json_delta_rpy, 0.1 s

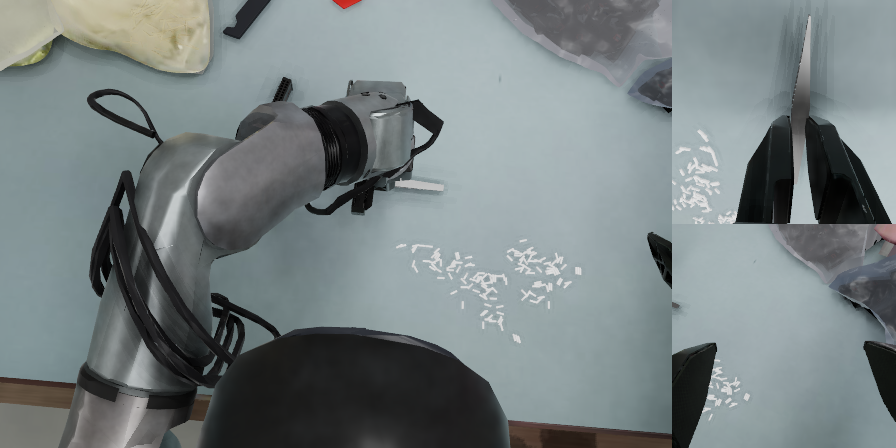R 243 -268 167, 73 34 -60, 42 -91 -1, 82. L 291 -5 24, -2 -10 -100, 100 1 -2, 8. Camera 112 23 687, 18 2 -98, 12 -99 0

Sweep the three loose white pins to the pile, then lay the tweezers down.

{"left": {"position": {"x": 1.8, "y": 0.2, "z": -0.1}, "grip": 0.00}}
